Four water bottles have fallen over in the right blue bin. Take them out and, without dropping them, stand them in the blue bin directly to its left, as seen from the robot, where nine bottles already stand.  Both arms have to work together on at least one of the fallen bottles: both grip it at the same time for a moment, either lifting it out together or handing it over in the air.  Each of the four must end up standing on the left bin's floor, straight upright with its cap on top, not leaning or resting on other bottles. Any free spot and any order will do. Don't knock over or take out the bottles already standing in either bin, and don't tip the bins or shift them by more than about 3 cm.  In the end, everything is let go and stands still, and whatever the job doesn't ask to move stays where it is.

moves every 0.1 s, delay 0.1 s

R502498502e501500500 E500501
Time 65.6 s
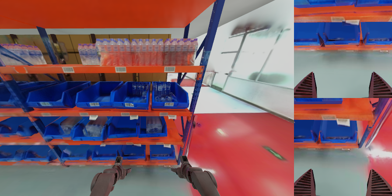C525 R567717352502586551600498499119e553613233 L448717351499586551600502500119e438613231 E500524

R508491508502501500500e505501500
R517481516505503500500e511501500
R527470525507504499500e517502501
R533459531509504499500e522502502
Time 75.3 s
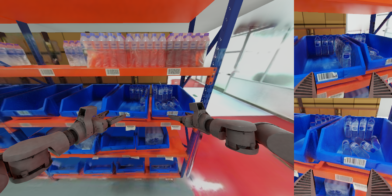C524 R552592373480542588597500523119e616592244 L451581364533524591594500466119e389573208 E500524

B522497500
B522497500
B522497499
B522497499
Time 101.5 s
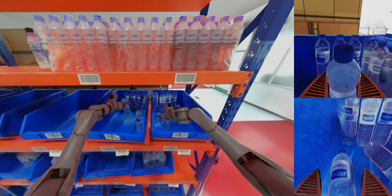C524 R530623417478559578597502526092e588596286 L446595436527529592596495473063e411594278 E500524

R500506501 L499501513497500502490
R500507501 L499500515497500502490
R500507501 L498499515498499502490
R499507501 L497499515498499502490
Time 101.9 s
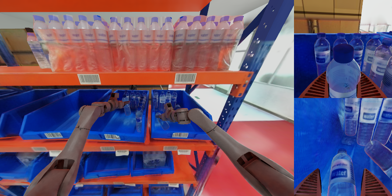C524 R530624418478559578597502526092e588596286 L446596441526533591596496474063e411591284 E500524

R499507500 L499500515498500501490
R500506500 L498499516498500501490
R500505500 L499498510
R500505501499500499500 L499497510499499501490
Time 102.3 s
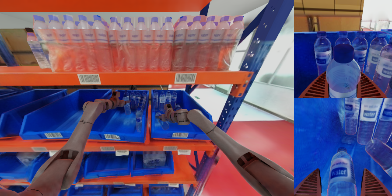C524 R530626418478559578597502526092e588596286 L446598446525536590597497474063e412587290 E500524

R499506501 L499500512498499502490
R499505502 L499500515497500502490
R500505502 L498499516498500502490
R499504502 L498498516498500502490
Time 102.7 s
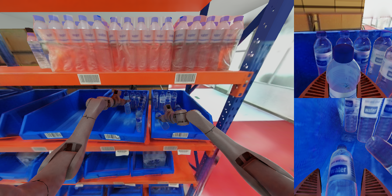C524 R530629419479560577597501525092e587596286 L446599451524540589597499475063e413582295 E500524

R499503502 L499498516498499501490
R499504502 L500496517498499501490
R499502502 L500496511
R499506503 L499498505
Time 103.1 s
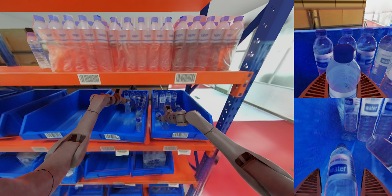C524 R530630419479560577597501525092e587597286 L446600456522544587597500476063e414577301 E500524

R498510504 L500504501
R498510504 L500506500
R499504502500500500460 L500504500501501500528
R499500501500500500460 L500500501501501500528
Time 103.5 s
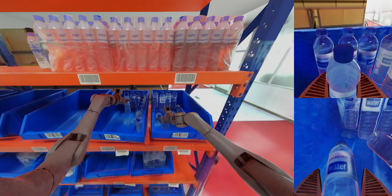C524 R529634420479560577597501525084e587597286 L446601457522544587597500476064e414577301 E500524

R499499501500500500460 L500499501501500500524
R500498501500500500460 L499502499500500500505
R500498501501500500460 L499502499
R500498501501500501460 L499502499
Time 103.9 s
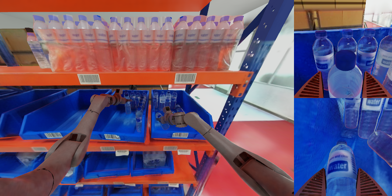C524 R529634420479560577597501525069e587597286 L446600457522543588597500475089e414577301 E500524

hold
R501493503501500503490 L498498495
R503488505502500505490 L497494492
R503490504502500504490 L498497493
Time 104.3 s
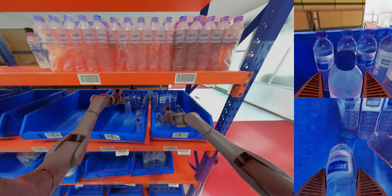C524 R529633421478559577597503526069e587597286 L445599457522542588597501475089e414577301 E500524

R502491503502500504490 L498498492
R502488505502501506490 L498496489
R502489505502501504490 L498498491
R502491504502500504490 L498498491
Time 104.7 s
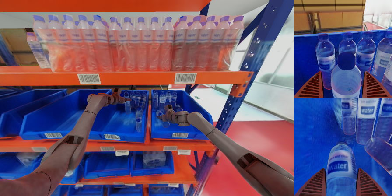C524 R531629423475556579597508525069e589597285 L444597454522542588597501475089e412578299 E500524

R502488504502500506490 L497496489
R505485506503501507490 L496493487
R504485506503501507490 L496494487
R502489505502500505490 L497496489
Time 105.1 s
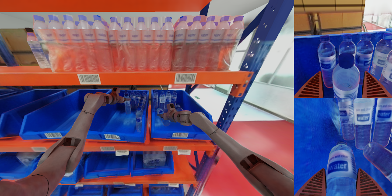C524 R532624425472552581596514525069e590597284 L443594450523542588597501475089e411579297 E500524

R501493503501500503490 L499500493
R501497501 L500502497
R501497501 L500503498
R500498501 L500502498
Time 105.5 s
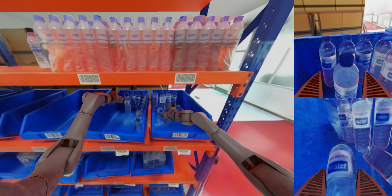C524 R532623426470550581595516525069e591597283 L443593448522542588597501475089e410580296 E500524

R500498501 L500502498
L500502498
hold
hold
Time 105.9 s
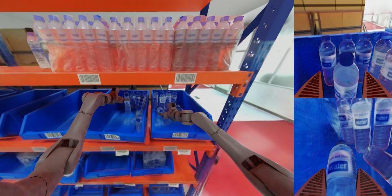C524 R532622426470550581595517525069e591597283 L443593448523543588597500475089e410580296 E500524

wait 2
R501497498501500501490e502501496
R504491495503499503490e507503488
R506481490507498505490e513505478
R509472483510497506490e519506467
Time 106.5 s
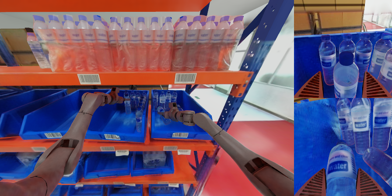C524 R533619425467546583594520526069e593597280 L443593448523543588597500475089e410580296 E500524

R508462473513495506490e524505458
R503452463516492505490e527502451
R493444450518489504490e530497446
R480440436519485502490e531490445
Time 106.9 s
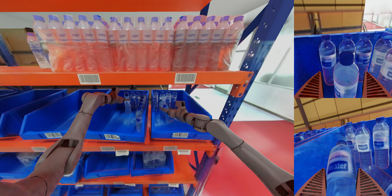C524 R536598415457524587590521538069e602598265 L443593448523543588597500475089e410580296 E500524

R464438422519481499490e531484446
R449442409519477497490e529478451
R437448399518474496490e527474457
R432458394515474495490e523473464
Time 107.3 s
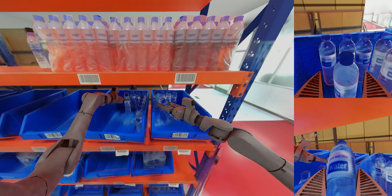C525 R521570384434500575575506566069e614592246 L443593448523543588597500475089e410580296 E500524

R435467395513475496490e519473472
R443477404510477497490e515476479
R458486424507481497490e511481486
R475493452504489498490e507488492
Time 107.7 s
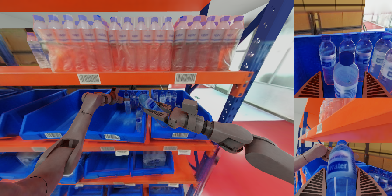C525 R498556345413492549549488586068e621582236 L443593448523543588597500475089e410580296 E500524

R490498480501496499490e503495496
R498501495
R500501500
hold
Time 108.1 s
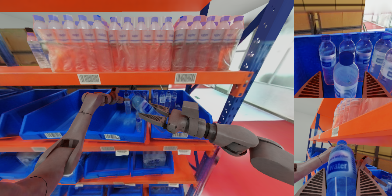C524 R494554337410492543543485589068e622580234 L443593448523543588597500475089e410580296 E500524

hold
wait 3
L500501499e500501499
L501503495500500498500e499504495
L501507489500501495500e497509488
